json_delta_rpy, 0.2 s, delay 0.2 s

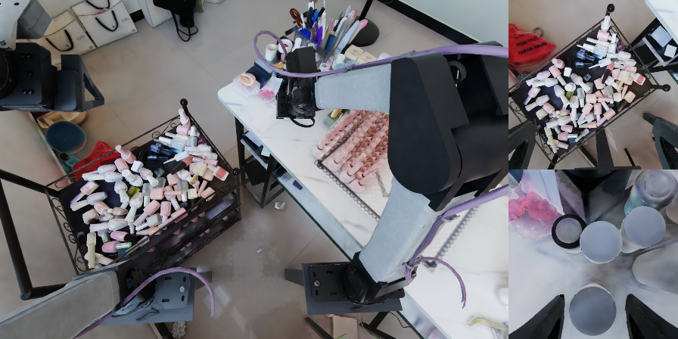R 472 -134 155, 55 0 -84, 0 -100 0, 46. L 274 272 416, 44 -1 -90, -1 -100 1, 90. Camera 41 5 665, 41 -4 -91, -4 -100 3

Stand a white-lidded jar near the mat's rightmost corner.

{"right": {"grip": 0.51}}
